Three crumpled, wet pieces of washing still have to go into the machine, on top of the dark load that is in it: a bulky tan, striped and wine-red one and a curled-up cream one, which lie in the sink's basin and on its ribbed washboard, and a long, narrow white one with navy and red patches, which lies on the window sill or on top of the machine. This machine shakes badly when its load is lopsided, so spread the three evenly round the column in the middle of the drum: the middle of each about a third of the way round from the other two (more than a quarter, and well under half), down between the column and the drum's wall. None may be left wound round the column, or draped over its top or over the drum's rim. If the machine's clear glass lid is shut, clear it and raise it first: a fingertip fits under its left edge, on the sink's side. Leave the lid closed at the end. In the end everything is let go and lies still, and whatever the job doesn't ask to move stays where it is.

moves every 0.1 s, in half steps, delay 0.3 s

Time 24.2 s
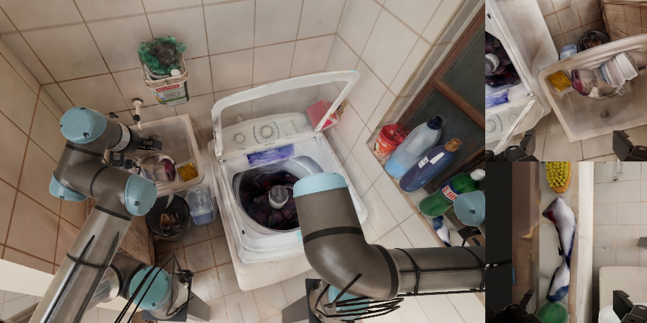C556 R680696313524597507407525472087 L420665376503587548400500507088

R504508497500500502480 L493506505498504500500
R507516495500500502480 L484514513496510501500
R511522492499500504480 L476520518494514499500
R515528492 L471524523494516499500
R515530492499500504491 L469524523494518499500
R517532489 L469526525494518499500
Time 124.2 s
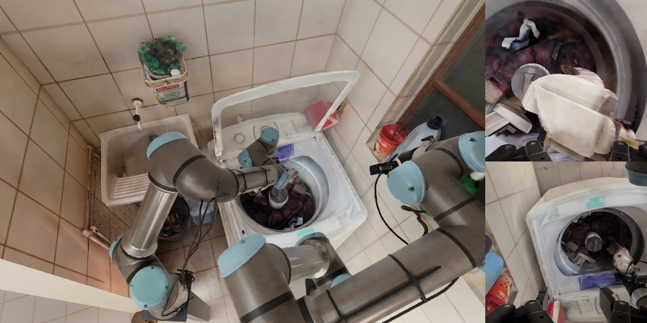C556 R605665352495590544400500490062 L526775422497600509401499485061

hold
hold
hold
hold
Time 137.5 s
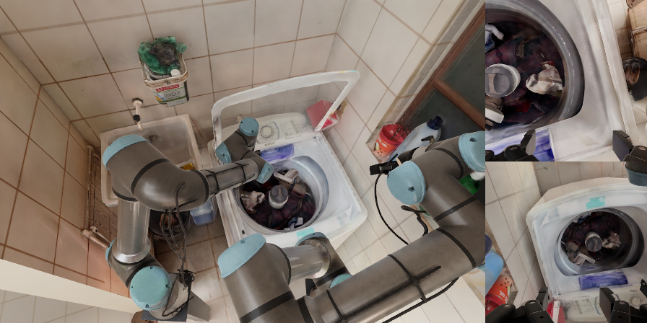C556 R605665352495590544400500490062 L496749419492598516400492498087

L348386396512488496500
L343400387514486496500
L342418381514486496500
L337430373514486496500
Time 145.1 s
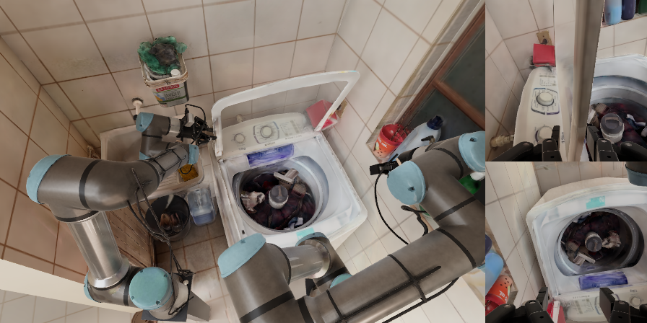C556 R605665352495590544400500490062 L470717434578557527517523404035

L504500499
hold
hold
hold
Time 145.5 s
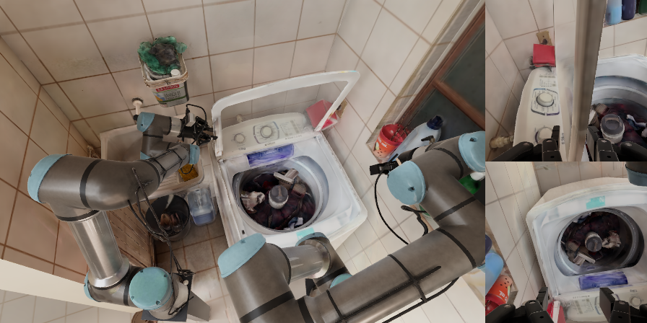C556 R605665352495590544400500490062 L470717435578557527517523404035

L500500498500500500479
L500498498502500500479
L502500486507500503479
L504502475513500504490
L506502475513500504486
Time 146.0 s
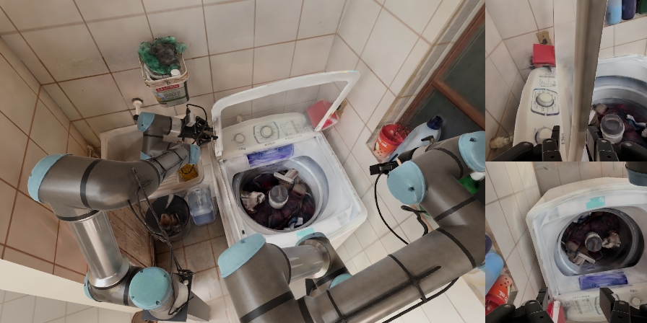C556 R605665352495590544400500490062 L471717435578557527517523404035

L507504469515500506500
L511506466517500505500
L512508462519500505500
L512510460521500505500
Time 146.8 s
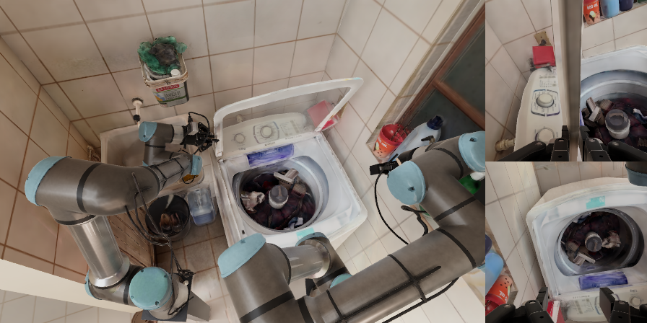C556 R605665352495590544400500490062 L472719428575556535516536408015

L512514462521500507500
L514516459521500507500
L514518457521500507500
L511514464519500505500
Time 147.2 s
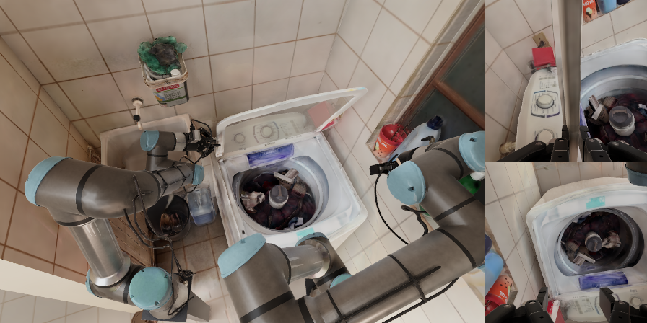C556 R605665352495590544400500490062 L474720423574555539515543411015

L511516466519500505500
L511518466519500505500
L511520464519500507500
L510524462521500507500
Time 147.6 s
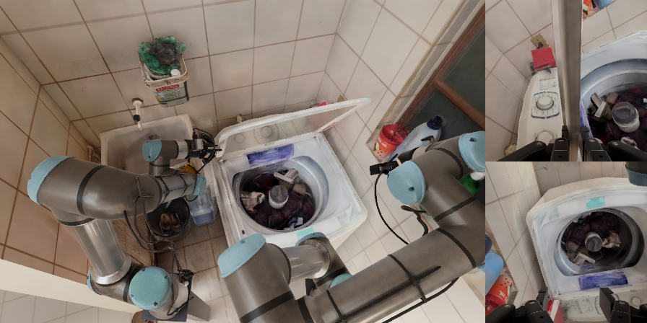C556 R605665352495590544400500490062 L475723418572553544514551415015

L509522468517500505500
L509522468517500505500
L509524468517500505500
L509524468519500507500
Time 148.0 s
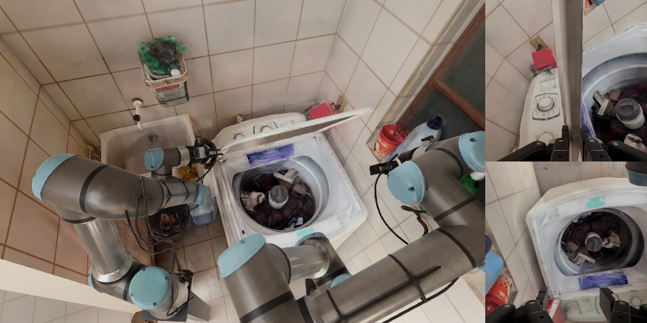C556 R605665352495590544400500490062 L477725414571551548513558420015

L511528466521500507500
L510524470519500505500
L510526470519500505500
L510528470519500505500
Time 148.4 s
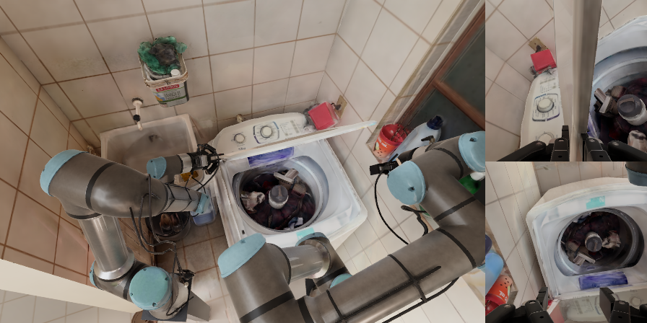C556 R605665352495590544400500490062 L478728410570549552511564424015

L509530468519500507500
L509532468521500507500
L509532468521500507500
L506526475517500505500
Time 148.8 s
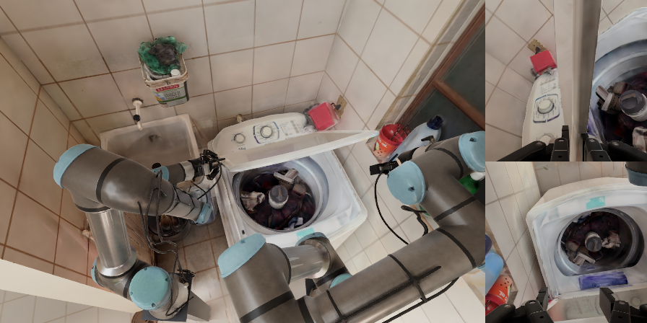C556 R605665352495590544400500490062 L479731406569546556510570430015

L506526475517500505500
L507528477517500505500
L506530475519500505500
L508534474521500507500
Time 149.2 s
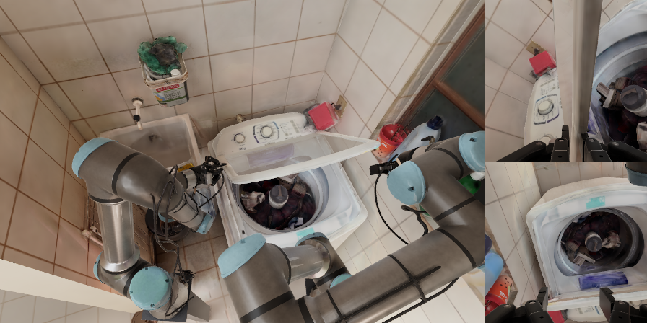C556 R605665352495590544400500490062 L480735403568544559507576435015

L508536472521500507500
L507528479519500505500
L507530479519500505500
L505530479519500505500
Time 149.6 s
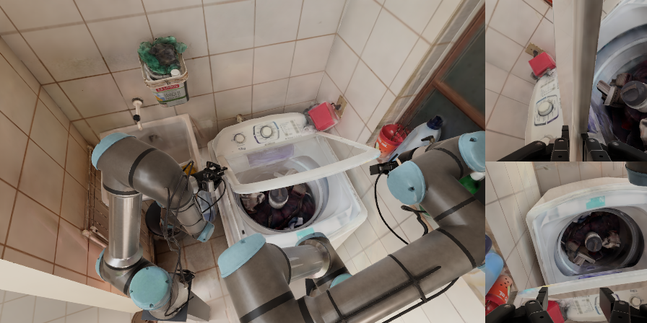C556 R605665352495590544400500490062 L481739399567541562505581442015

L507534479519500505500
L507536479521500507500
L507538477521500507500
L505530483517500505500
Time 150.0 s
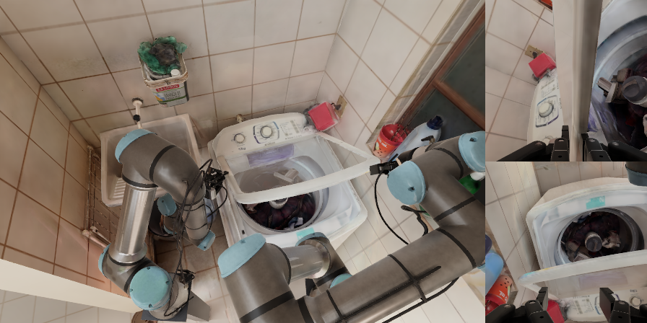C556 R605665352495590544400500490062 L482742397566537565503585448015

L505532483519500505500
L505532483519500505500
L505536483521498505500
L505538483521498505500
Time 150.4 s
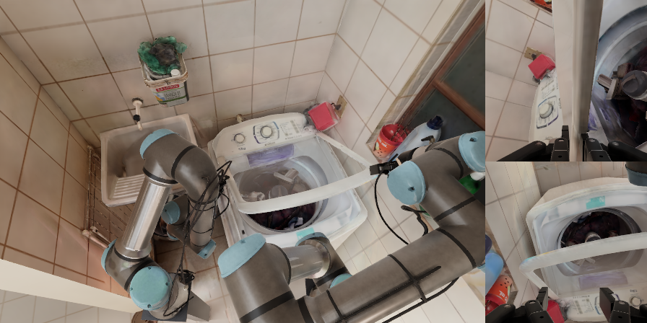C556 R605665352495590544400500490062 L483747394565534568501589455015

L505540483521498505500
L504532485517500505500
L504532487519500505500
L504534487519500505500
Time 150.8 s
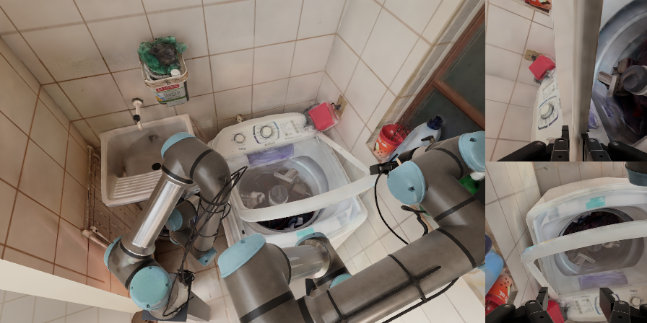C556 R605665352495590544400500490062 L484752392564530571499592462015

L504536487521500505500
L504540487521500505500
L504542487521500505500
L502534490519500505500
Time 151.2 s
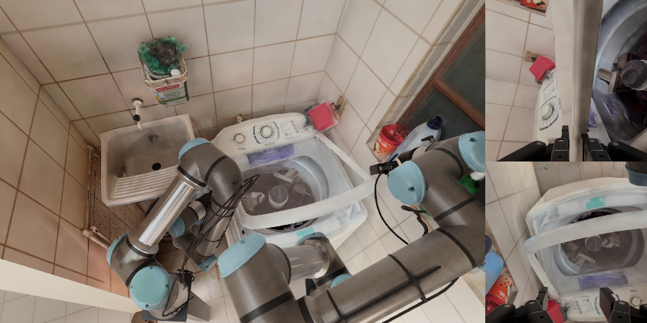C556 R605665352495590544400500490062 L484756390563526573497595469015

L502536490519500505500
L503536491519500505500
L503538491521500505500
L503542491521500505500
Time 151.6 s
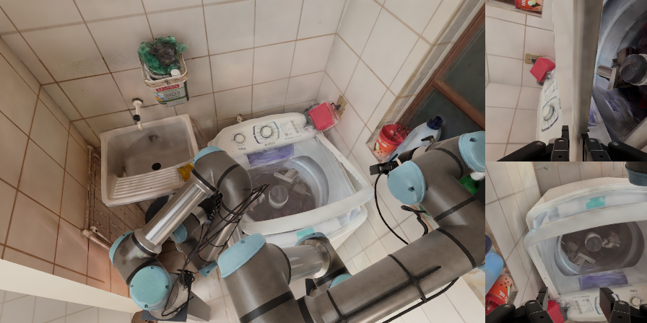C556 R605665352495590544400500490062 L485761389563522575494597476015

L503536493519500505500
L503538493519500505500
L501540494519500505500
L501542494521500505500
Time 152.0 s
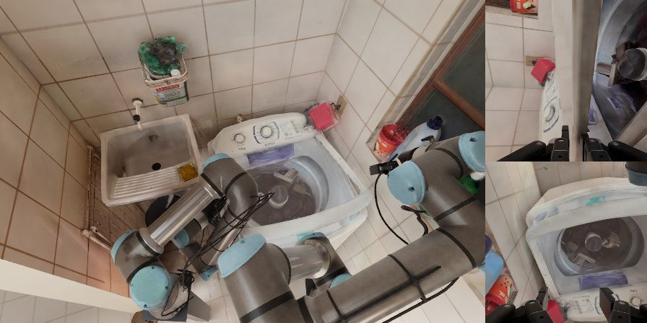C556 R605665352495590544400500490062 L485766388562517576492598484015

L501536496519500503500
L501538496519500503500
L502538498519500505500
L502536498519500505500
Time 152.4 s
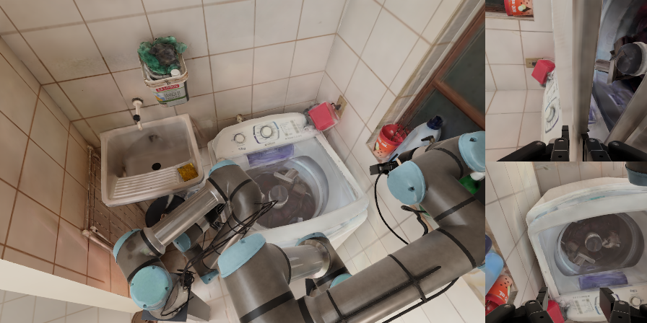C556 R605665352495590544400500490062 L485771387562513577489599492015

L500536498519500505500
L500536500519500505500
L500534500517500503500
L500534500517500503500
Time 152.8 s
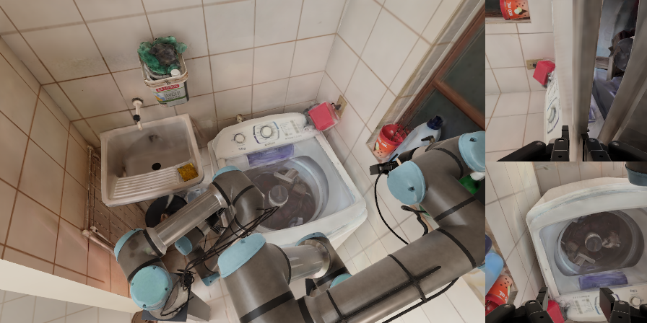C556 R605665352495590544400500490062 L486776386562509578487599499015

L496524499512500502500
L491516497508500501500
L483508495
L477502493
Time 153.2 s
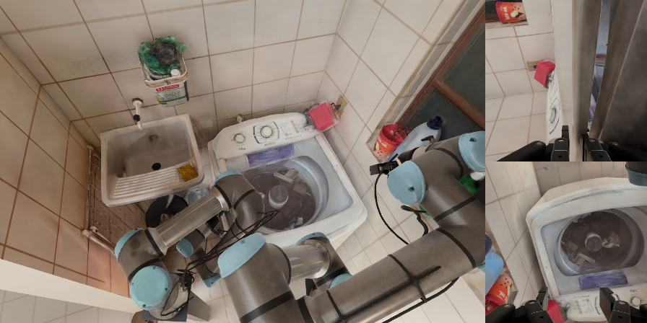C556 R605665352495590544400500490062 L486780387562505579485599506015

L466500491
L460498488
L500500500
hold
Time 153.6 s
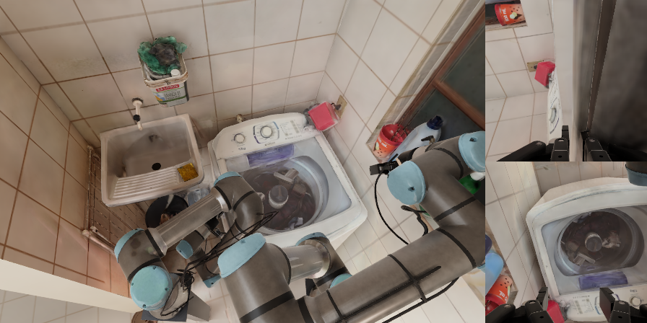C556 R605665352495590544400500490062 L484781386562503579485599507015

L508498501
L508498501
L506498501
L506498501
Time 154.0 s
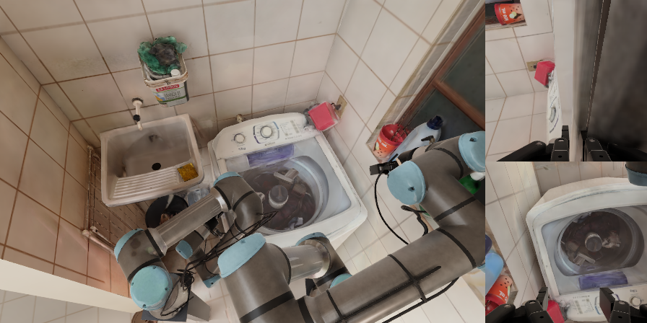C556 R605665352495590544400500490062 L484782386561503579485599507015

L506498501
L506498501
L506498501500502500506
L504498501500502500506
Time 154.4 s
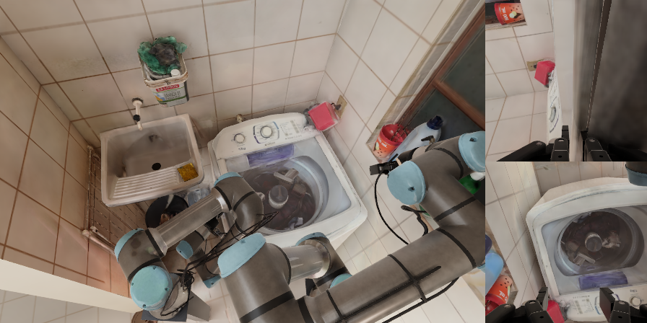C556 R605665352495590544400500490062 L484782386561503579485599508015

L502498500500502500506
L498498498500500500506
L494498499
L492500499
L492500499
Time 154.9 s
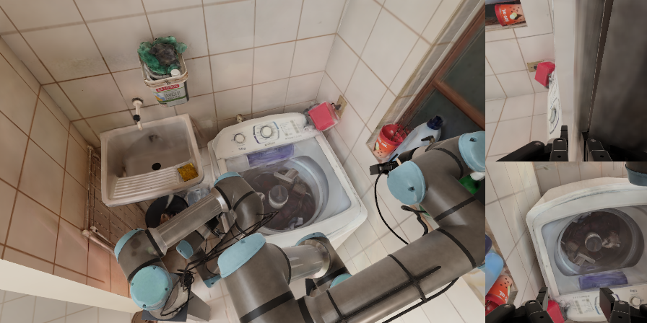C556 R605665352495590544400500490062 L485781386562503578485599508021

L491502497
L491502497
L491504497
L491504497
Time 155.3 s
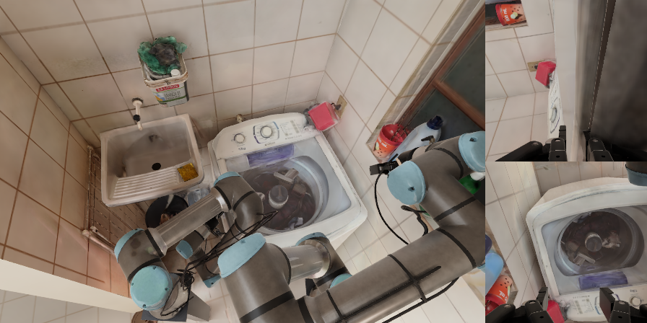C556 R605665352495590544400500490062 L484781386562503579485599508021

L490504498
L490502498
L491502497
L493502497
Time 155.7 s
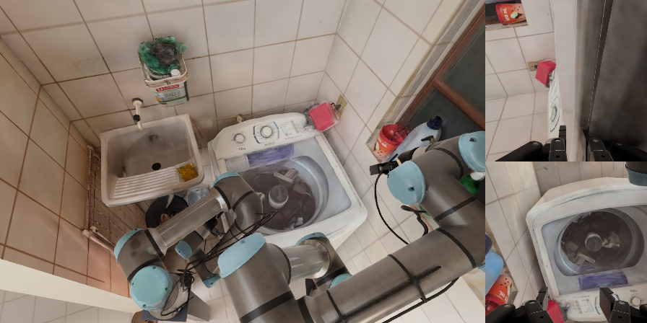C556 R605665352495590544400500490062 L483781386562503579485599508021

L496502499
L498502498
hold
hold
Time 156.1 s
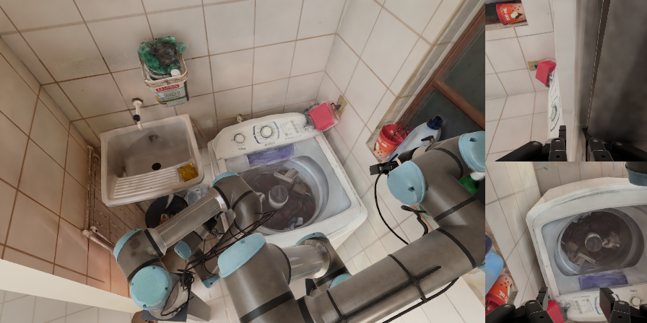C556 R605665352495590544400500490062 L483781385562503579485599508021

L498500498
L498498498
L498496498
L496496499
L494498499
L494498499
L494498499
L493498497
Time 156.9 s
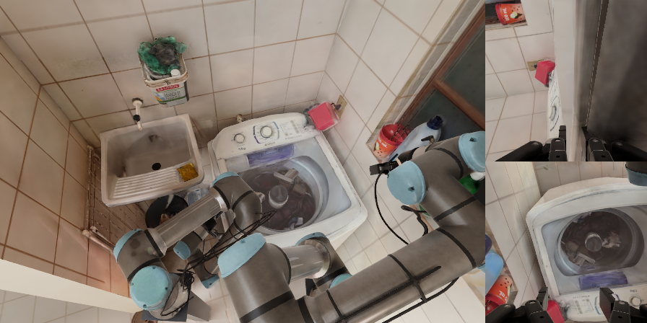C556 R605665352495590544400500490062 L482781385561504579485599507021

L493498497
L491498497
L494500499
L496500499
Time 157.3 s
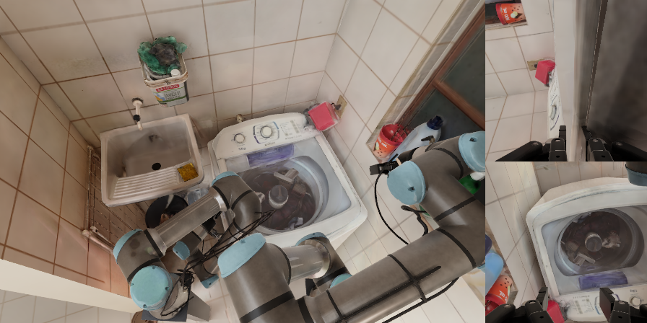C556 R605665352495590544400500490062 L481781385561503579485599507021

hold
hold
hold
hold
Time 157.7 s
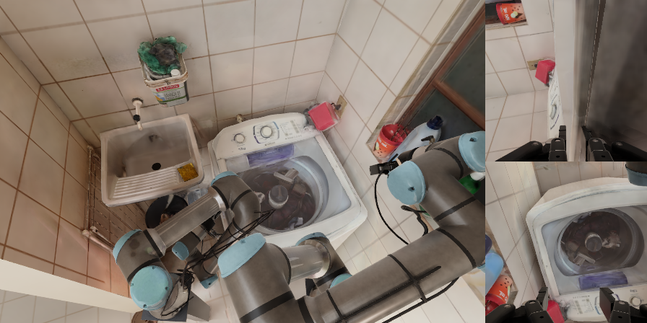C556 R605665352495590544400500490062 L480781385561503579485599507021

L496488501496500499500
L492478503491500497500
L488466504487500496500
L490468503489500496500
L493464507487500496500
L493462509487500496500
L496458513485500494500
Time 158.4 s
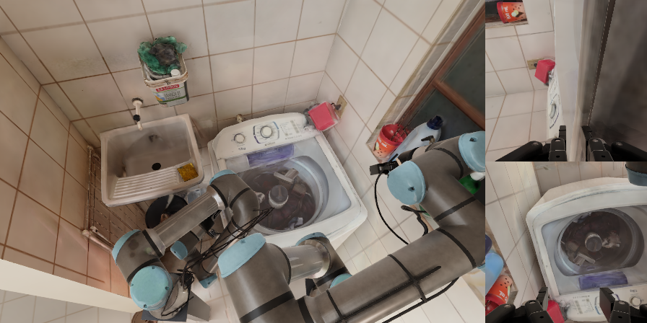C556 R605665352495590544400500490062 L479778385562506579486599504021

L496454513485500494500
L496452515483500495500
L496452515483500495500
L496458513485500496500
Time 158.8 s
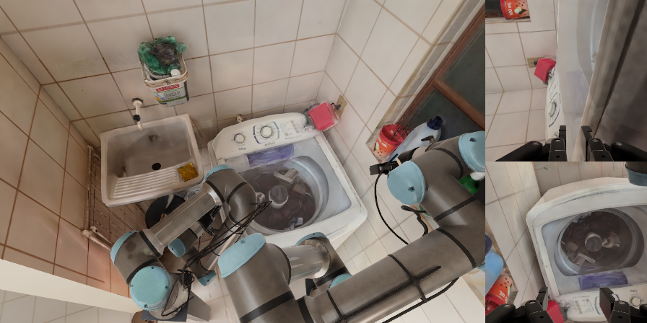C556 R605665352495590544400500490062 L478774386562509578488599498021

L496458515485500494500
L496458515485500494500
L497456517485500494500
L497454519483500495500
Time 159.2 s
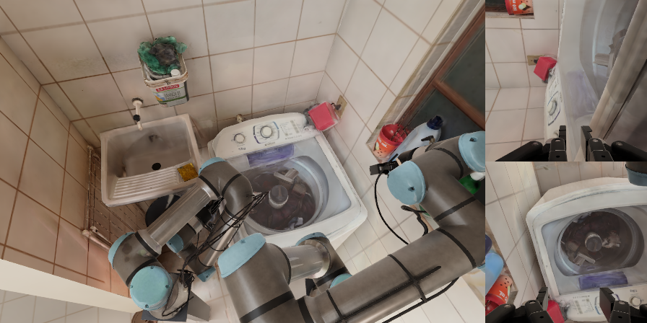C556 R605665352495590544400500490062 L478769387562513577489599492021

L495454519483500495500
L495454519483500495500
L495460517485500496500
L498472512490500498500
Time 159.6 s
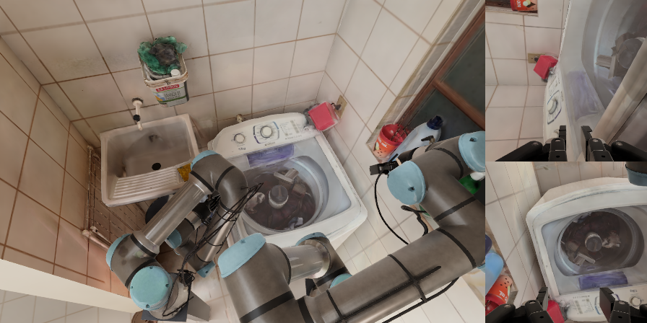C556 R605665352495590544400500490062 L477764389562517576492599485021

L499482508493500497500
L499490504
L500494502
L500496502
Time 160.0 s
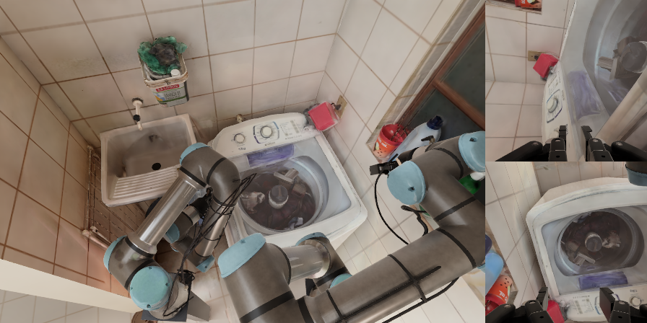C556 R605665352495590544400500490062 L477760391563520575493598480021

hold
hold
hold
hold
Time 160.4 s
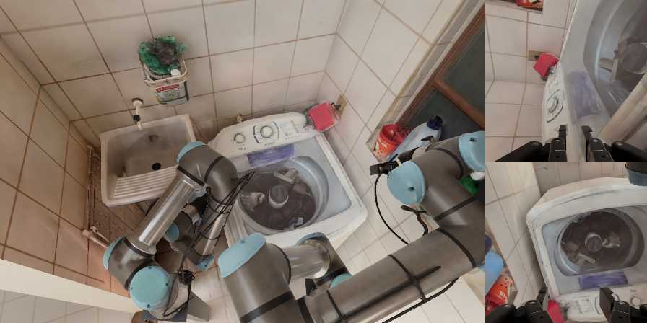C556 R605665352495590544400500490062 L477759391563520575494598479021

hold
hold
L500500500500500500540
L500500500500500500540
L500500500500500500540
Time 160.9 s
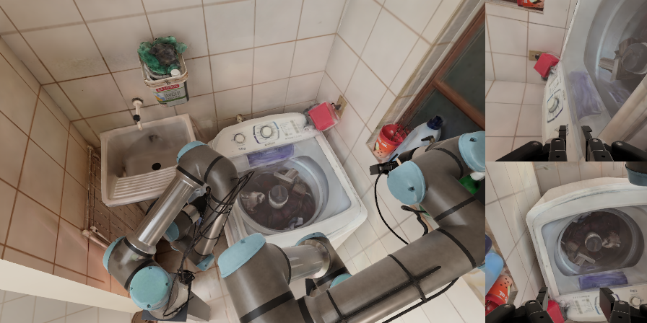C556 R605665352495590544400500490062 L477759391563520575494598479021

L500500500500500500540
L500500500500500500537
L500500500500500500523
L500500500500500500509
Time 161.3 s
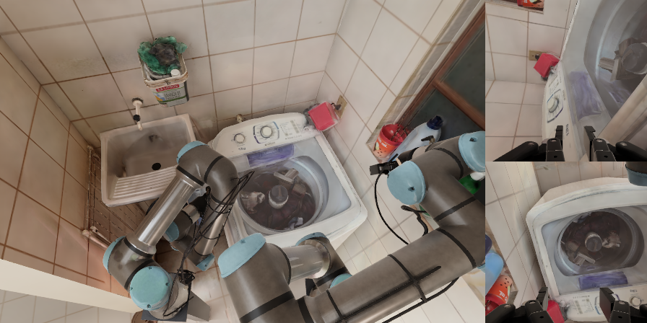C556 R605665352495590544400500490062 L477759391563520575494598479041

hold
hold
hold
hold
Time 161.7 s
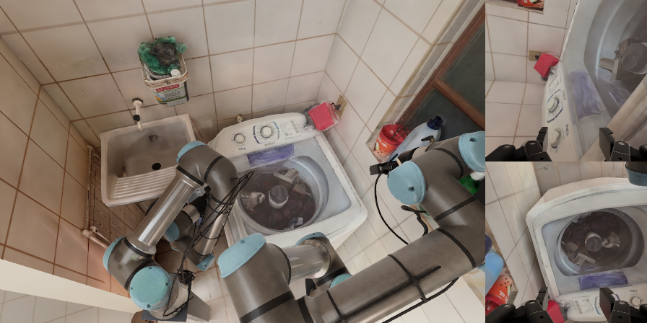C556 R605665352495590544400500490062 L477759391563520575494598479065

hold
hold
hold
hold
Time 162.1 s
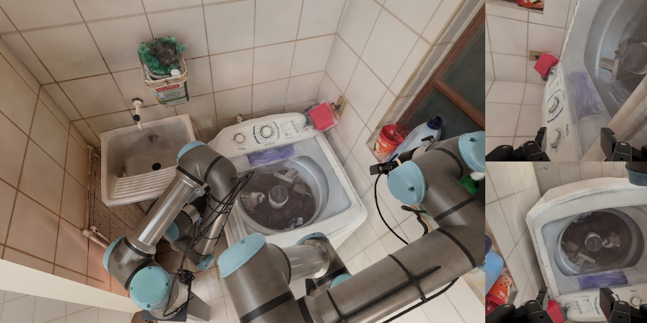C556 R605665352495590544400500490062 L477759391563520575494598479065

hold
hold
hold
hold
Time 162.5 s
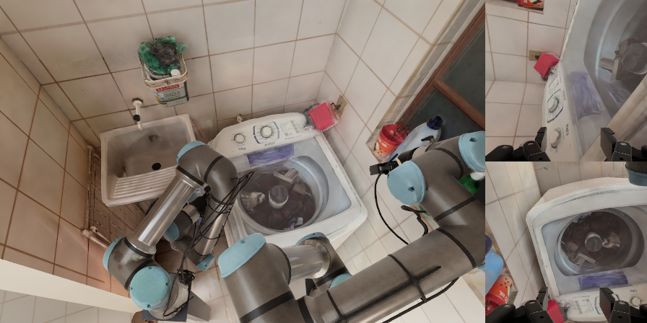C556 R605665352495590544400500490062 L477759391563520575494598479065

hold
hold
hold
hold
